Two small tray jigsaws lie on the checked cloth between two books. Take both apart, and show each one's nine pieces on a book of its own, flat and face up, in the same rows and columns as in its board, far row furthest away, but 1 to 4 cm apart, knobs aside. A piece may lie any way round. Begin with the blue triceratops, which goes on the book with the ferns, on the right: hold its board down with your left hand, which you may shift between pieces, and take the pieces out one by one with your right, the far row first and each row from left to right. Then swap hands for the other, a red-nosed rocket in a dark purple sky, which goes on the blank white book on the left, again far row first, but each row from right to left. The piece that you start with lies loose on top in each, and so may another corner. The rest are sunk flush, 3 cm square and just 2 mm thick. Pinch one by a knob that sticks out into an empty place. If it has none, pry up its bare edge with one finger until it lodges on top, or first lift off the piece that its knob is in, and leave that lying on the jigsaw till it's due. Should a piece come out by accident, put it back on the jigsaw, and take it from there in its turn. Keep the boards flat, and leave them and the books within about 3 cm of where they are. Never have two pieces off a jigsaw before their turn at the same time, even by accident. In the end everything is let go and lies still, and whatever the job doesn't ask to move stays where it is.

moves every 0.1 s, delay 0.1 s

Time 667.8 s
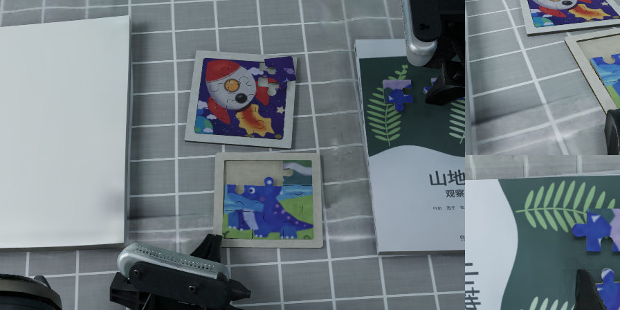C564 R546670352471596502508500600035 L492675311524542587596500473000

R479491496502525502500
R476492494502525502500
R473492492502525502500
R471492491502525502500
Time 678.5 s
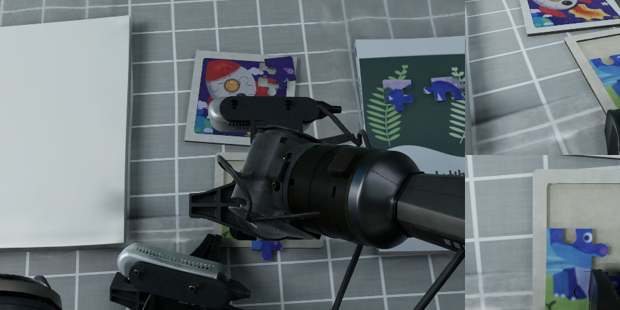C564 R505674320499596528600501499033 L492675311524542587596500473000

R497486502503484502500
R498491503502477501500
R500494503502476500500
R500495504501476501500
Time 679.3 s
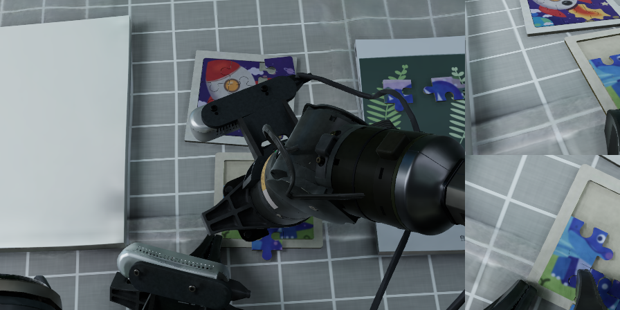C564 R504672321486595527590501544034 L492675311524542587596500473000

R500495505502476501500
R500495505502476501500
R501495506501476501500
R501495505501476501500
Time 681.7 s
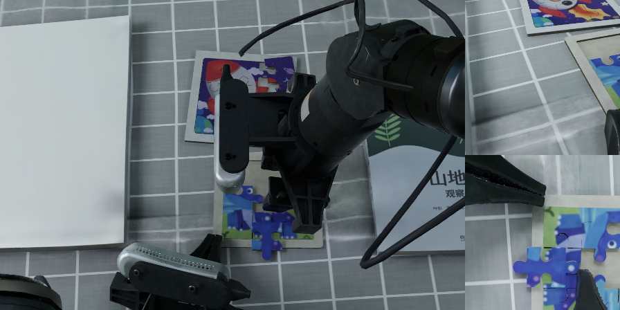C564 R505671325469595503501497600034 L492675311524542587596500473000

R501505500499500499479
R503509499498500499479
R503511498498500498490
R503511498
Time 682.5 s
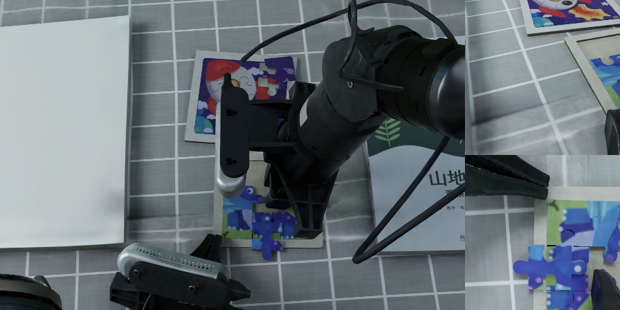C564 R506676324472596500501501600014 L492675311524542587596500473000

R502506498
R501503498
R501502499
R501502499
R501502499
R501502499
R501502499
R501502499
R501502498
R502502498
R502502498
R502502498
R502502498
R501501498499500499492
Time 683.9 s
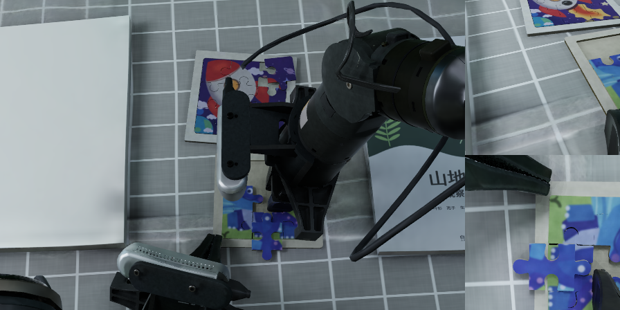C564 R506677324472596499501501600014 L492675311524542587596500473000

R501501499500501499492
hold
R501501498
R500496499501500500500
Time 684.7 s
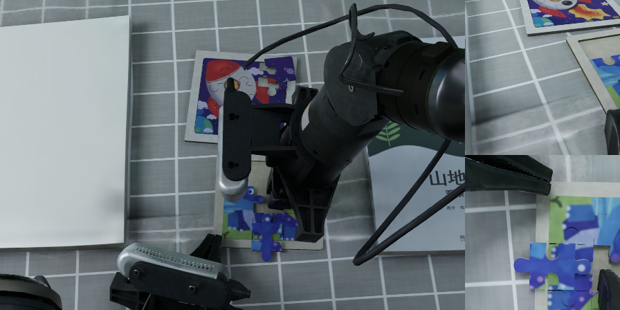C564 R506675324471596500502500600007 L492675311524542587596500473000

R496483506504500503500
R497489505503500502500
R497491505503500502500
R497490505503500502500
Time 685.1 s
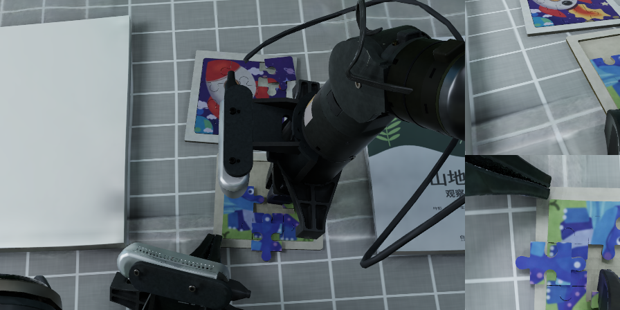C564 R506674324470595501502499600007 L492675311524542587596500473000

R496490506503500502500
R496491505503500501500
R497494505
R497495504
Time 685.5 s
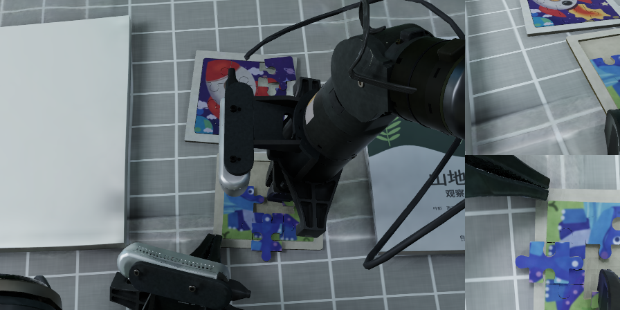C564 R506672324469595503502498600007 L492675311524542587596500473000

R497497502
R498498501
hold
hold
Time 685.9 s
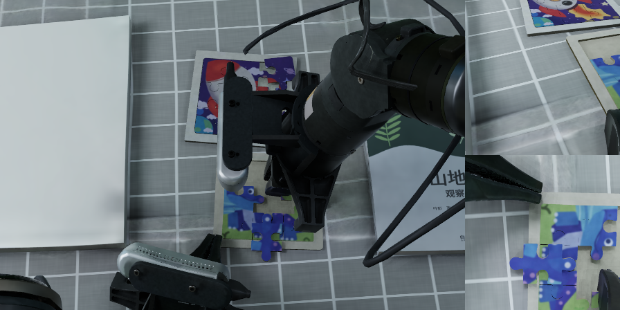C564 R506671325469595504502497600007 L492675311524542587596500473000

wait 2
R500500501499507501500
R499499502499514501500
R499499503499520501500
R500500504499523501500
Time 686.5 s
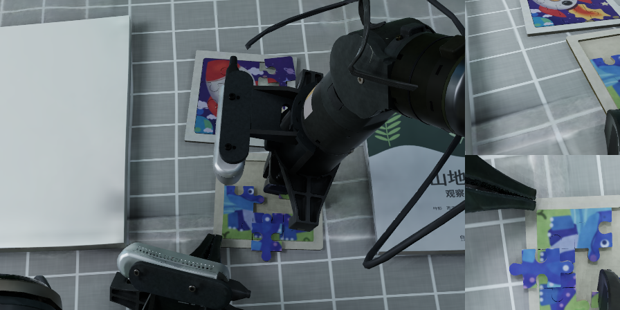C564 R505670326469595506514498599007 L492675311524542587596500473000

R500502506499524501500
R500502507499524501500
R500502508499523500500
R500502508499523500500
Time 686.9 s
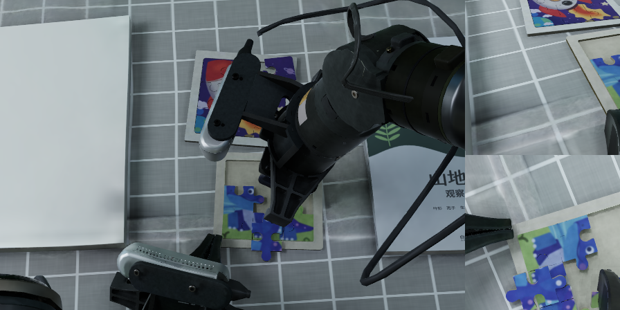C564 R505670327471595512536499593007 L492675311524542587596500473000

R499502509499523501500
R497501511500524501500
R496502512500524502500
R497503512500524501500
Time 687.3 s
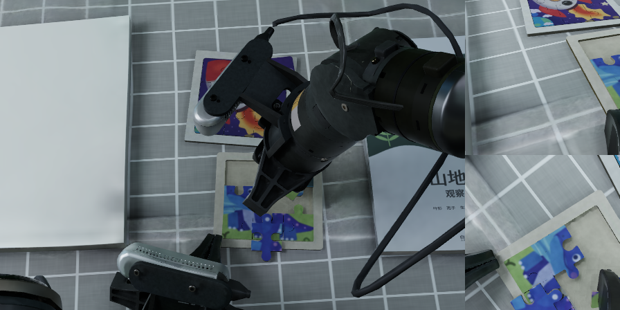C564 R505669330476595519562500578007 L492675311524542587596500473000

R497505512500523501500
R497505512499523501500
R497505511499523501500
R498505510499523501500
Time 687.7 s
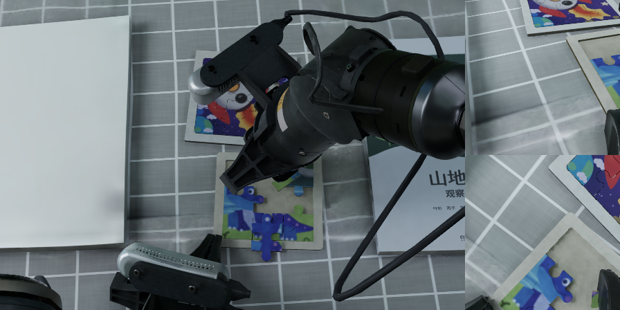C564 R504669334480595525581501559007 L492675311524542587596500473000

R500507508498523500500
R501508507498523499500
R501508507498523499500
R502508506498523499500
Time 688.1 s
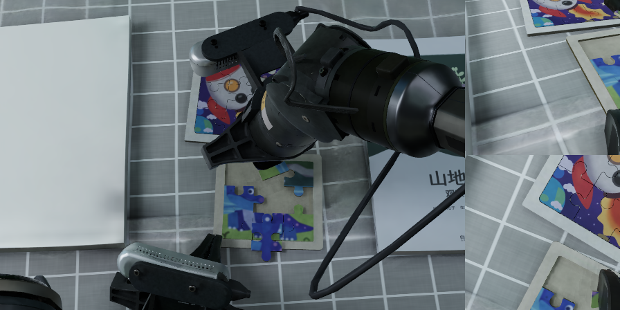C564 R504670336487595528593502536007 L492675311524542587596500473000

R502508505498523500500
R502508504498523500500
R503510503498523500500
R503511502498523499500
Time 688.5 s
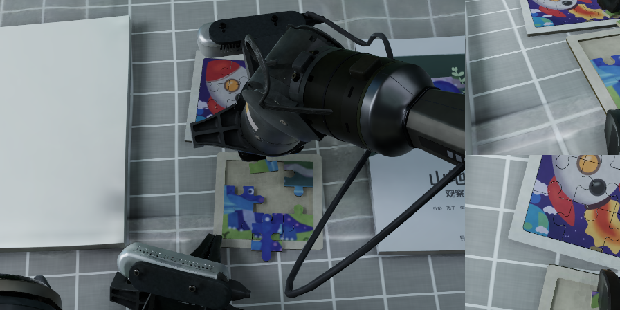C564 R503671338493595530599504511007 L492675311524542587596500473000

R504512500497515498500
R505513499497508497500
R505514498497502497500
R505514498498501497500
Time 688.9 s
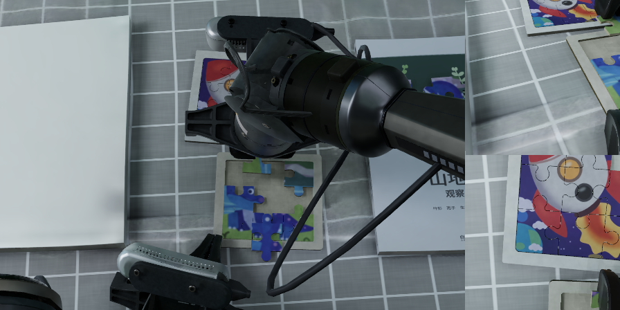C564 R504673338497596529600503498007 L492675311524542587596500473000

R504512498498500497500
R504509498
R503508498
R503506499
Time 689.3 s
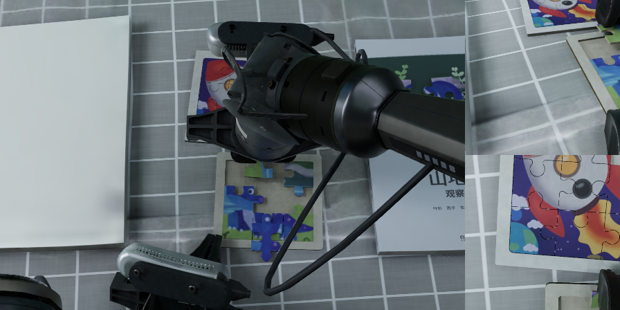C564 R504675338498596528600503497007 L492675311524542587596500473000

R503506499
R503506499
R502505499
R502503499
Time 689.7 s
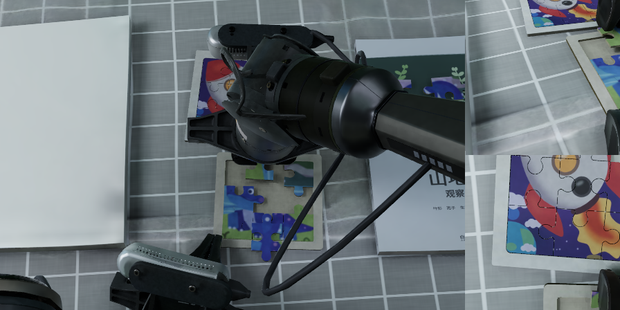C564 R504676338499596528600502497007 L492675311524542587596500473000

R501502500
hold
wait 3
R499491501502500502529
R497482502503500504529
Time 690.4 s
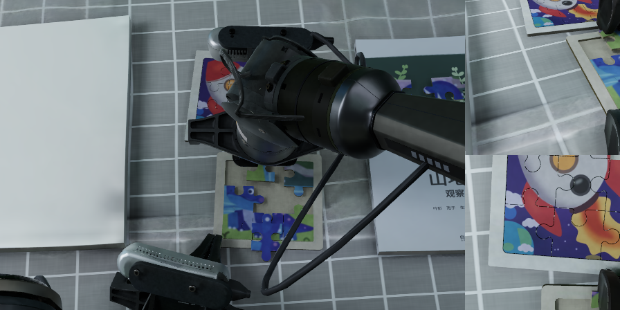C564 R504676338500596528600501497018 L492675311524542587596500473000

R503481493506500504517
R509484485507501503500
R511490482507501502500
R508494484506500502500
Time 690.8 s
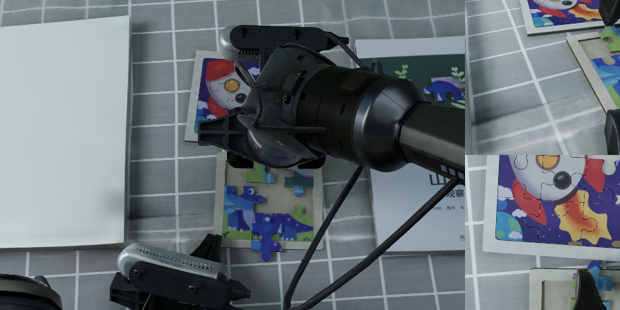C564 R508672334499595533600502497035 L492675311524542587596500473000

R506496488505500503500
R504498490504500503500
R503498492504500503500
R502498493504500503500
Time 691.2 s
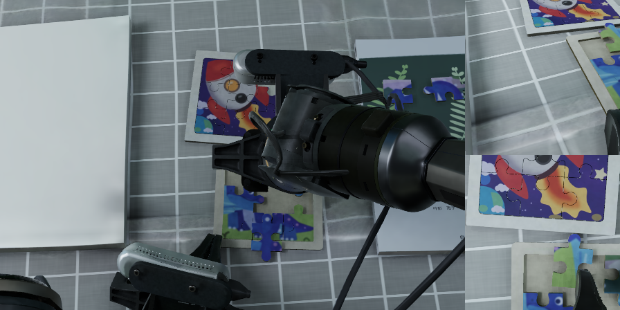C564 R510672331499593536600502497035 L492675311524542587596500473000

R502498493503500503500
R502498493503500503500
R502498493503500503500
R500498495502500502500
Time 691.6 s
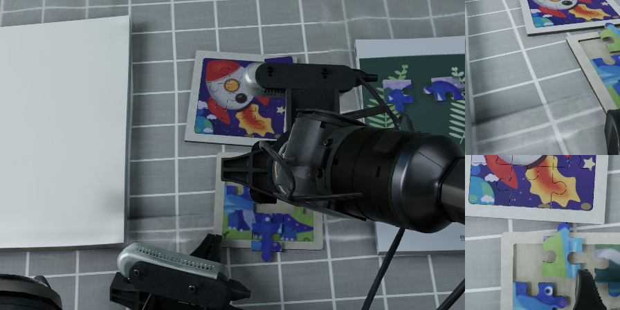C564 R512672328499592539600503496035 L492675311524542587596500473000

R498497497
R497497498
R498497499
R498497499
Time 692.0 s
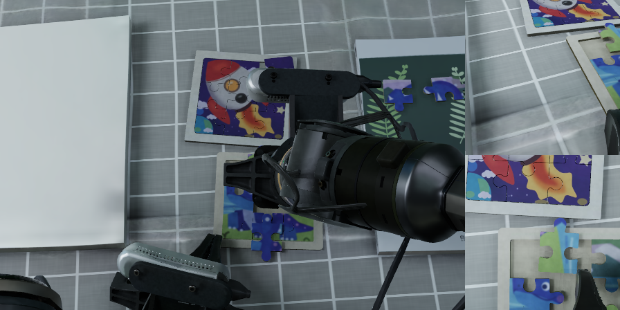C564 R512672328499592540600503496035 L492675311524542587596500473000

R498497499
R499498499
hold
hold
hold
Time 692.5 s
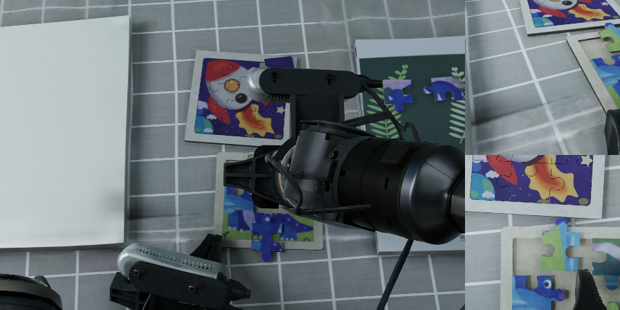C564 R512671327498592540600504497035 L492675311524542587596500473000

hold
R501505499499500499479
R502509498499500499479
R502511497498500498490
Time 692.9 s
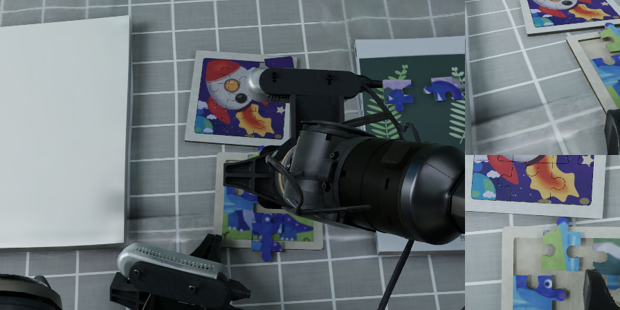C564 R512671327497592540600504497015 L492675311524542587596500473000

R503513497498500497500
R503513497498500497500
R503513497498500497500
R504513498498501497500
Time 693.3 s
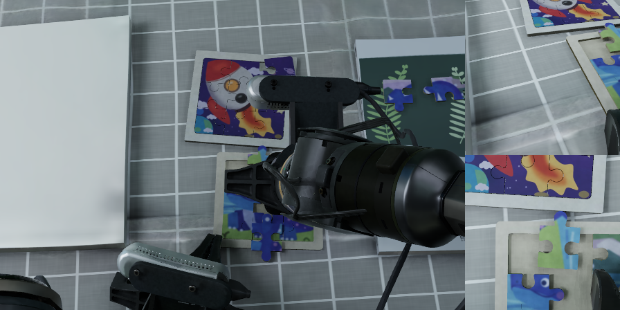C564 R512674327499592539600503497015 L492675311524542587596500473000

R503511498498501497500
R503509499
R502506499
R502505499
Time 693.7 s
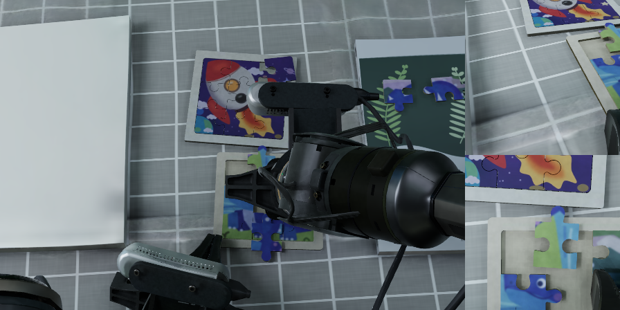C564 R513676326500592538600501496015 L492675311524542587596500473000

R502504499
R502504499
R502504500
R501502500
hold
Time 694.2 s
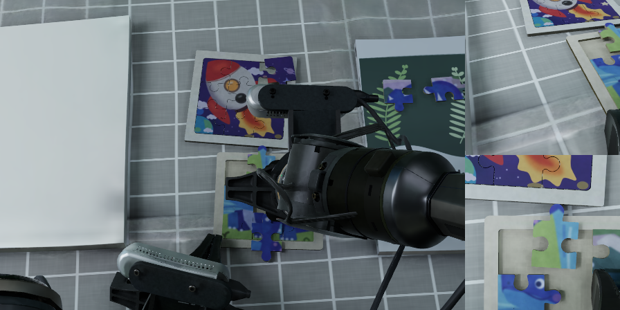C564 R513677326501593538600501496015 L492675311524542587596500473000

hold
R500501500500500500491
R499501500500499500491
hold
hold
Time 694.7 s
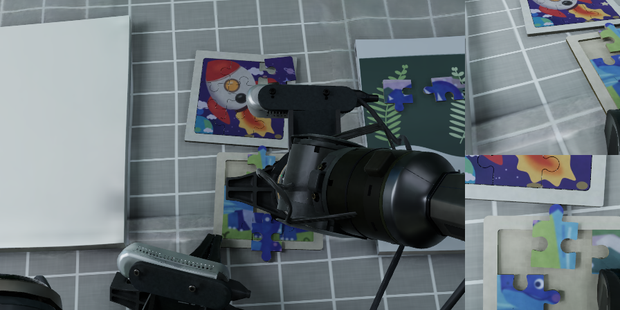C564 R513677326501593538600500497007 L492675311524542587596500473000

R499496501500500501500
R498492501501500502500
R496484502503500504500
R493476503504500506500
R494478503504500506500
R496485502502500504500
R498491501
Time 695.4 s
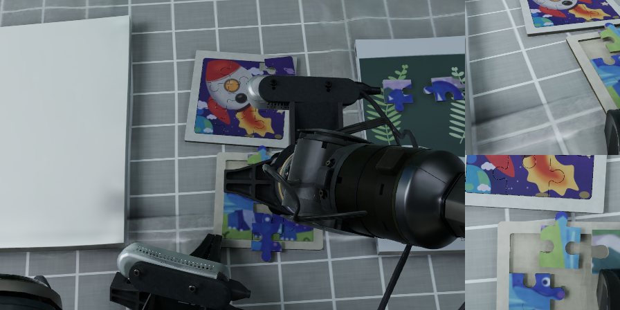C564 R512673327498592540600504497007 L492675311524542587596500473000

R498492501
R498492501
R498492501
R499494501
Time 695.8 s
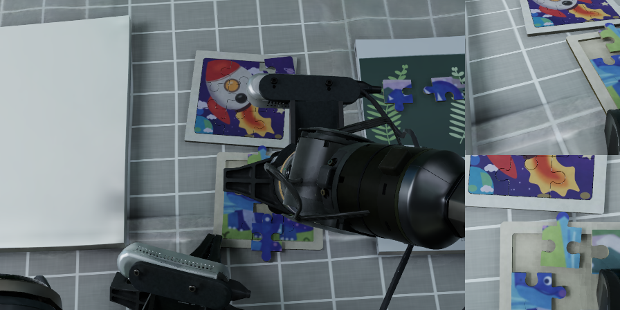C564 R512672327497591540600505497007 L492675311524542587596500473000

R499496501
R500498501
hold
hold
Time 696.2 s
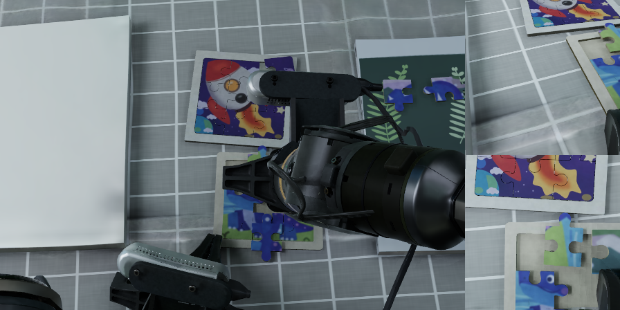C564 R512671327496591541600505497007 L492675311524542587596500473000

R513495507501499499500
R525490514
R524492512
R529497511499499499500
R533500511499498499500
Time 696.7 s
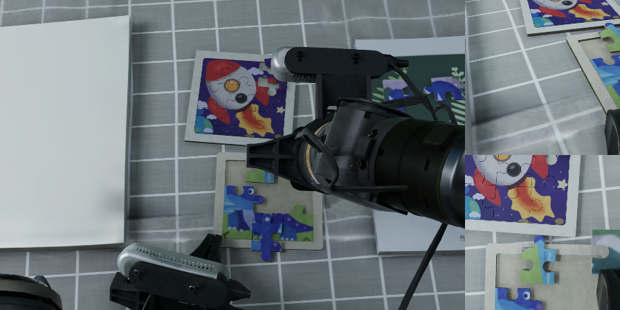C564 R518667331497591542600505497007 L492675311524542587596500473000

R538500514
R540501515499498499500
R540501516
R539502515500497499500
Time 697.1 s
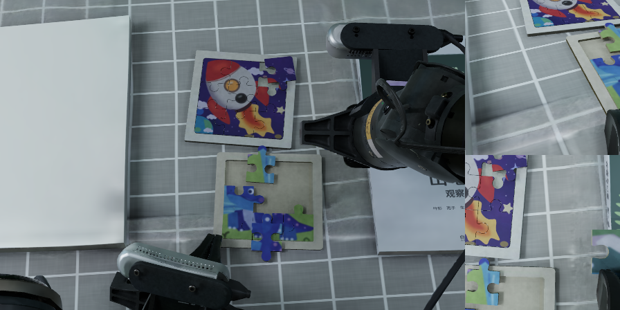C564 R532666337497591540600504498007 L492675311524542587596500473000

R539503515
R539503515
R539503515500498500500
R539504515500498499500
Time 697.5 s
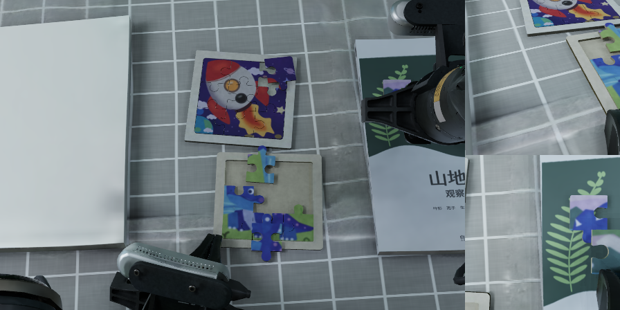C564 R546666342497591540600503500007 L492675311524542587596500473000

R539505515
R537506514500497499500
R525506509
R520509507
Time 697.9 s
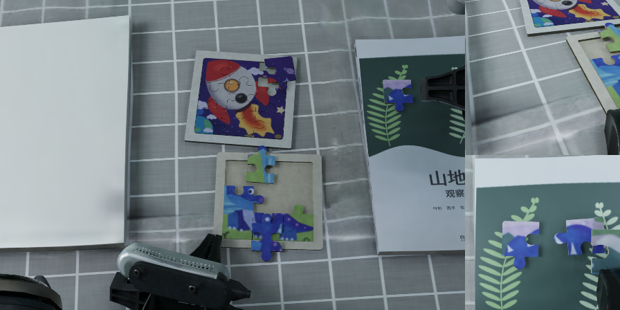C564 R558667347497591540600502502007 L492675311524542587596500473000

R518511506
R518512506
R515512505500499500500
R512511504
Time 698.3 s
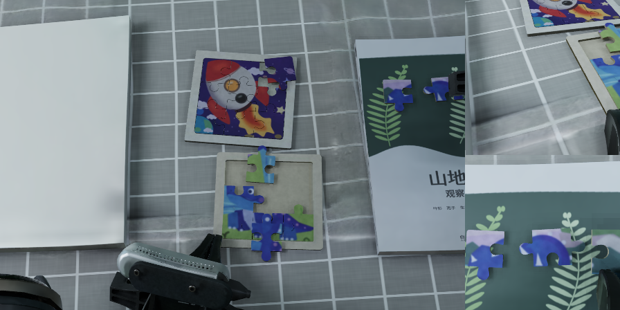C564 R564668349497591541600502503007 L492675311524542587596500473000

R510510502
R506512499498499499500
R503513498
R501515497497500500500
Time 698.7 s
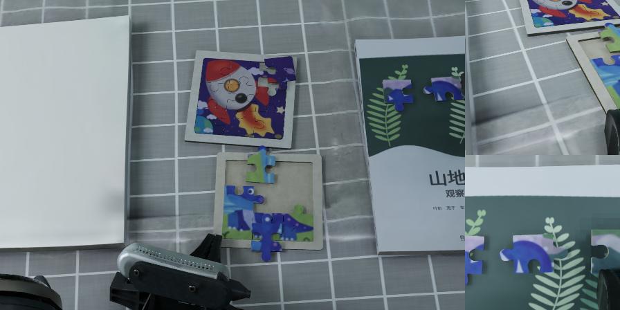C564 R566670350497592540600502504007 L492675311524542587596500473000

R501515496497500500500
R501513496497500500500
R501510497
R501508498
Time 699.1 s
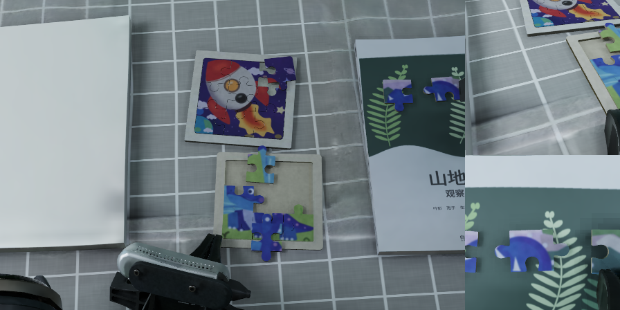C564 R566672349497592538600502504007 L492675311524542587596500473000

R500507498
R500506498
R500506498
R500505499
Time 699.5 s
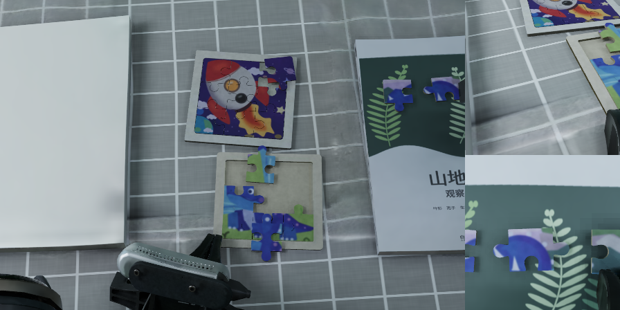C564 R566673349497593537600502504007 L492675311524542587596500473000

R500503499
hold
hold
hold
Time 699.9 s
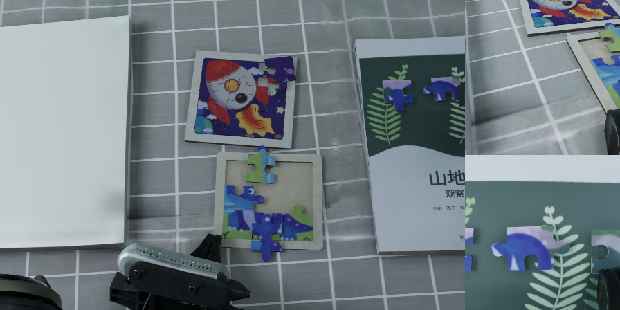C564 R566674349497593537600502504007 L492675311524542587596500473000

R500491502503500500528
R500482505506500500528
R495480503505493500517
R490482501504485500500
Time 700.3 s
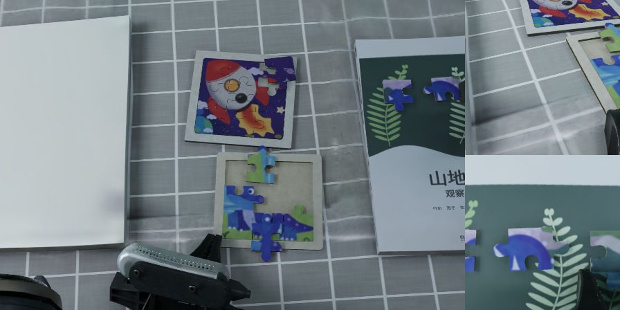C564 R566671349496592540600502505034 L492675311524542587596500473000

R482487497502478499500
R477490494501476499500
R470491490501475499500
R465491488501474499500
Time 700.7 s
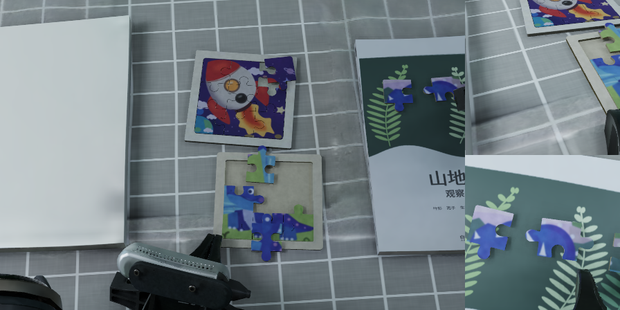C564 R561669348488591540597502525035 L492675311524542587596500473000

R459491485501474499500
R456493483501475499500
R468494487501482499500
R468495486500483500500
